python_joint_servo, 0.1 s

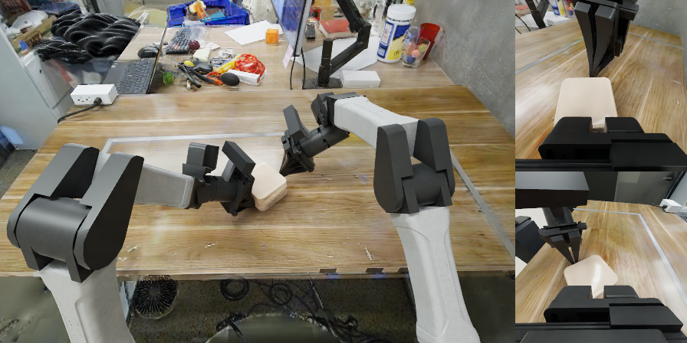R joints 12 141 121 -61 -55 -80, 470 -37 43, -7 82 -56, 99 10 3, 0. L joints -16 109 56 10 35 25, 395 49 13, 41 -72 -56, -85 -53 6, 0. Camera -77 18 620, 70 2 -72, -1 -100 -3
right.servo_j([0.201, 2.462, 2.119, -1.059, -0.966, -1.400])
right.gripper.move(0.000)
left.servo_j([-0.283, 1.903, 0.976, 0.168, 0.612, 0.428])
left.gripper.move(0.000)

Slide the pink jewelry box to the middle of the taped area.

right.servo_j([0.202, 2.556, 2.232, -1.218, -1.039, -1.504])
left.servo_j([-0.353, 1.844, 0.931, 0.274, 0.530, 0.338])
